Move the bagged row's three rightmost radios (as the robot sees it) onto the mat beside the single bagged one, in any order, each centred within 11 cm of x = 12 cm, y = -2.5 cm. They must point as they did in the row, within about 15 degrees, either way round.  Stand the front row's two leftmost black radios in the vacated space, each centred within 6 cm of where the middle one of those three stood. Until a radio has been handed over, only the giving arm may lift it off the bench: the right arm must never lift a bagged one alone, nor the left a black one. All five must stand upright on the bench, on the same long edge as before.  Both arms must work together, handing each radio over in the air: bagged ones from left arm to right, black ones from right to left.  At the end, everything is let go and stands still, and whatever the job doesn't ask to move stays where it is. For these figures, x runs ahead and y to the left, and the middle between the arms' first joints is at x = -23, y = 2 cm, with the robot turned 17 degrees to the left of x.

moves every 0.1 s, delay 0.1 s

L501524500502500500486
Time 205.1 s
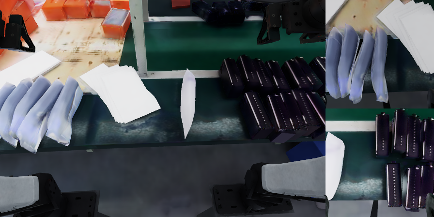C555 R569565343496588548600501507098 L419566335497587548600502503098

L501548501505501500486
L502565501508501499479
L501559508513501500486
L500553516517502501480
L499551519518501501487
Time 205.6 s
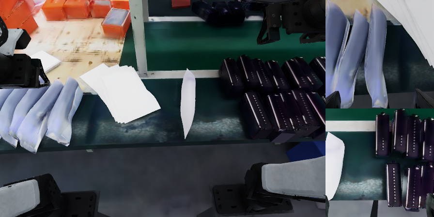C555 R569565343496588548600501507098 L420591331499588547600500503068

L498547519517501501487
L497540520516501501493
L496529520514501501500
L496523518512501501500
L497509516511501501500
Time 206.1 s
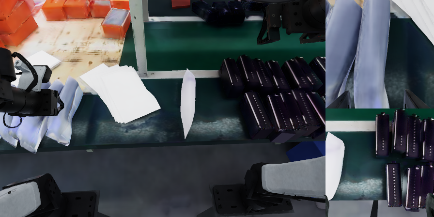C555 R569565343496588548600501507098 L421615332499584554600500502052

L498501513508501501500
L499495510506501500500
L499496507504501500500
L500498504
L500499503
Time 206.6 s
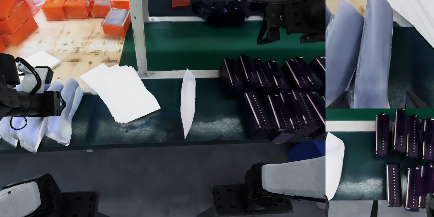C555 R569565343496588548600501507098 L420616335498580560600501502052

hold
hold
hold
hold
hold
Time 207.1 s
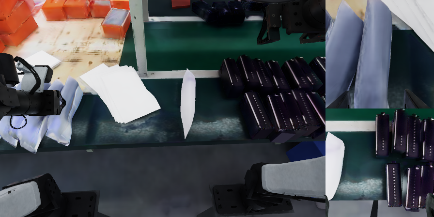C555 R569565343496588548600501507098 L420616336499579561600500501052

L500507498
L499513498
L499518499
L499517501
L499515505
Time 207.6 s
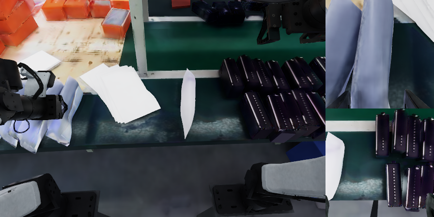C555 R569565343496588548600501507098 L420621334500581559600500501052

L498514509
L498515511503499501500
L499515513503499501500
L499514514503499501500
L498513515503499501500
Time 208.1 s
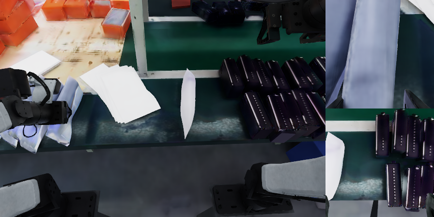C555 R569565343496588548600501507098 L420630336500581558600499501052

L499507512504499501500
L500501509504499501500
L500497506503499501500
L500497505
L500497504
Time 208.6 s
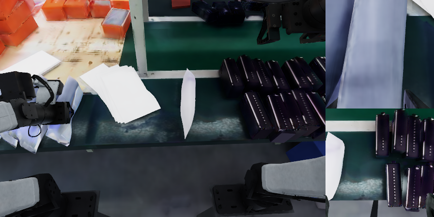C555 R569565343496588548600501507098 L419633338500580560600500501052

L500498503
L500498502
L499498502
hold
hold
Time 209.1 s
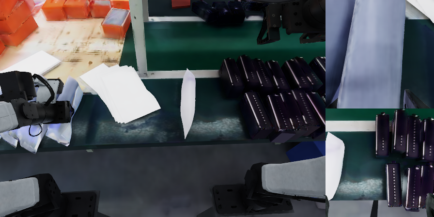C555 R569565343496588548600501507098 L419632339499579561600500501052

hold
L500499500500500500460
L500499500500500500460
L500499500500500500465
L500499500500500500465
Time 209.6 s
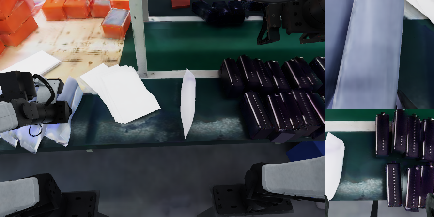C555 R569565343496588548600501507098 L420632339500579561600500501036

L500499500500500500465
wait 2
R485504500501488501500 L502485500
R470508500502475501500 L504471501
R456510500502464502492 L512458501500506500490
R448508500504457503492 L518448504503512500490
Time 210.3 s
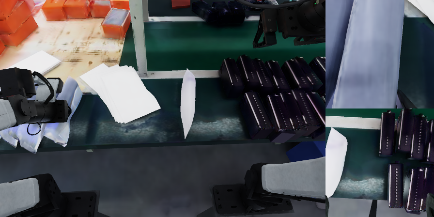C555 R565568343491589546599501517097 L420629338499581558600500501036

R446506500506455504491 L528453505503522500490
R446507499506455504495 L537463502502532499490
R445508498505454505494 L544473500501539499490
R445509499505454505500 L547476499502543498490
R446511499503454505494 L548476501503544498490
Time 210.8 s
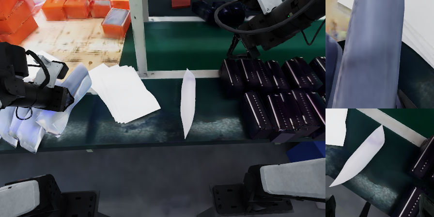C555 R546572343466586537577502564084 L430615338514581556597501474036

R446512498503454505495 L549475502503545497490
R446510496503454505493 L550473502504545496490
R447507495504454506495 L550473501504546496490
R443505494505455507494 L550473498504545495490
R440505493504455507500 L549474496503545495490
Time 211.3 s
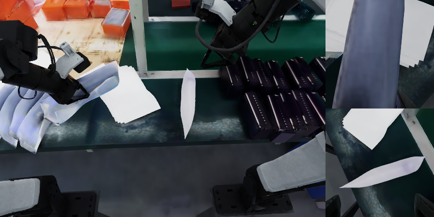C555 R527578344449585514532503595074 L445608339539583541572500430036

R432509491503466506500 L549475494502545494490
R427511492501476505500 L549475493502545493490
R448506492500487505500 L549475491501545493490
R472500497499495504500 L548475488500544492490
R491496501499500504500 L535480487499532492490
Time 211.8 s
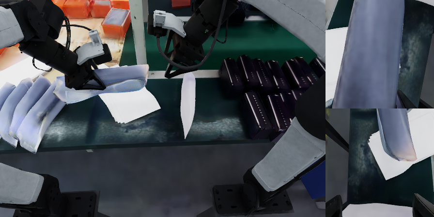C555 R502584342444583496493500600071 L460600341553583516526502403036

R497495501498501503500 L522487485498520492490
R497496499498501503500 L511491485497510492490
R498496498498501503500 L509492488497506492490
R498496498498500502500 L509491493498504492490
R499497498 L510491495499503492490
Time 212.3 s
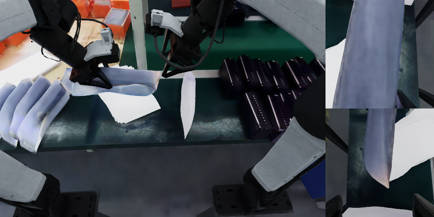C555 R501584342443582497494500600071 L465598339555583504506501400036

R499497499 L509492496499502492490
L507494497499501493490
R500501499 L505495498499500495490
R501502499 L503497499
R501502499
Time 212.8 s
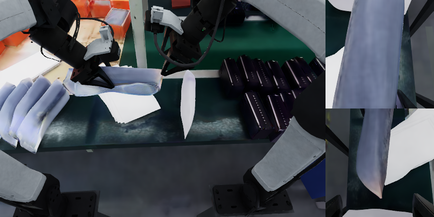C555 R500582342442581496494500600071 L467596338561579502503500400036

hold
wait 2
R492511498
R485521497
R479530496500500500494
R476530497501500500494
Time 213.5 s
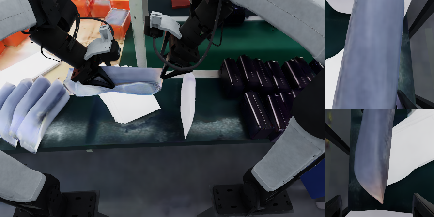C555 R499587341443582494494503600070 L467596338562579502503500400036

R479522501503501501493
R483517504504502501500
R486514505504502500494
R488514504504501499500
R491511503503501499460
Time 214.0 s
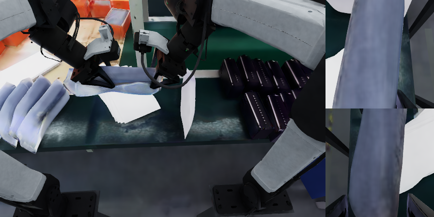C555 R493594340441581494494503600059 L467596338562579502504500400036

R495510502502501499460
R497508501501501498460
R498508499501500498464
R498508499500501498464
R498508499500501498464
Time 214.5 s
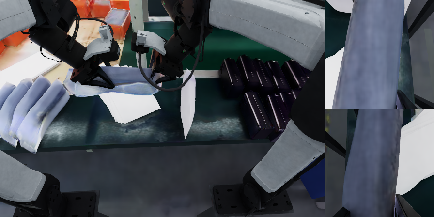C555 R491595341441580496494501600036 L467596338561579502504499400036

R499507499 L501500500500500500521
R500506498 L502500499500500500521
R501505498 L503499499500500499519
R499497500
R497490502502499504490 L498502498
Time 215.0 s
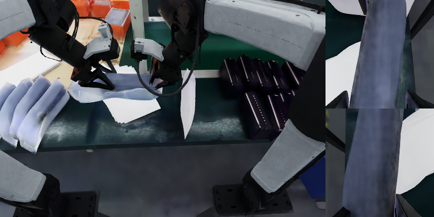C555 R492599340445584495496503600036 L467595339562578503505500400056

R497489502503498504490 L498502498
R497489502503498504490 L486486498
R497489502503498504490 L473470497
R497490502502499504490 L458464496499493502500
R496490501502498504490 L449470492497486501500
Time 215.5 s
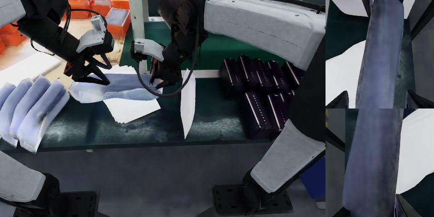C555 R492600340445584495496503600036 L463589340562578507507504400056

R507491500503511504490 L451494485494477501500
R519493499503523503490 L455506485495471500500
R531497496501534501490 L459516487496466500500
R537501501500541499490 L457521494497462500500
R538506507500545498490 L455523501497460501500
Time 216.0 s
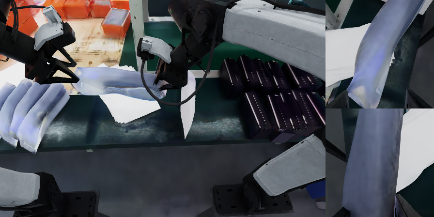C555 R496596336441581506512501599036 L445585335558578526540501408056

R539510510499547497490 L452524504498458502500
R540510511499549497490 L450523505498458502500
R541508512501549498490 L449523504499457503500
R542507512502550498490 L448522504499457503500
R543507512502550498490 L447522503499456503500
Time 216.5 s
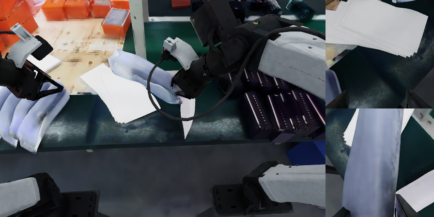C555 R511597335452582532559503581036 L430593333539578549580498440056

R542506511502550497490 L440524502499456503500
R543507510502550497490 L434526501499457503500
R546507507502550496490 L438535501499468503500
R549508505502551496490 L446541501499481504500
R552508504503551495490 L464546503500491504500
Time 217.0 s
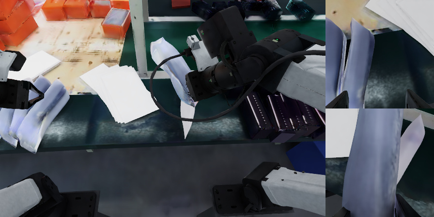C555 R523597334474583550591504541036 L411603331512579560599496485056

R553508503503551494490 L477548504500496504500
R543506504504539493490 L487532505501500505500
R532504505504527493490 L488515507502500506500
R522503506505517493490 L488504507503500506500
R518502507505512493490 L490505504501500505500
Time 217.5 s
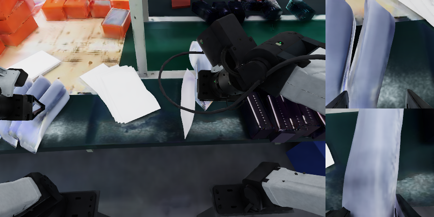C555 R534598333495584554600505501036 L406615332509579560599496490056

R516501507505509492490 L492506501500500503500
R515501507505508492490 L494508500499500503500
R514502507505507492490 L495507499
R513502506504505492490 L497506499
R511501506504504494490 L497503499
